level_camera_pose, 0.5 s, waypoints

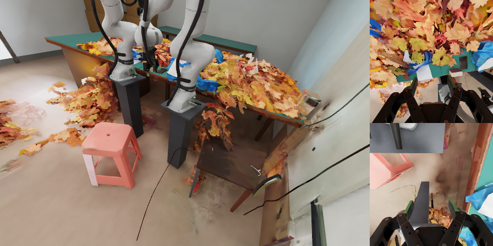R -205 473 1105, 12 99 -6, 52 -1 85, 86. L -357 190 1608, 5 100 7, 83 0 -55, 77. Camera 832, 8 65 75, 99 -12 0
R449618526512599494552499585086 L411547652505600507583500445077

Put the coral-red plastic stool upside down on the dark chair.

R435646485508599508493493600086
